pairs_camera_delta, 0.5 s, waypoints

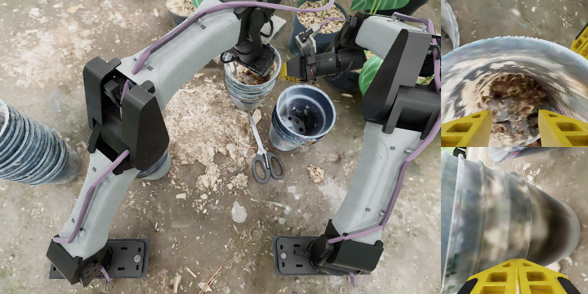R 171 -206 605, -91 7 40, 41 1 91, 0. L 93 -221 573, 29 -2 96, 79 56 -23, 37. Camera 607, 0 -36 -93

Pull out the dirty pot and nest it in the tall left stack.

R: position x=-2 y=+1 z=+1 rotation rx=+0.1 ry=-0.1 rz=-0.5 | L: position x=+1 y=+3 z=+17 rotation rx=-0.4 ry=-0.7 rz=+0.2 grip=-1
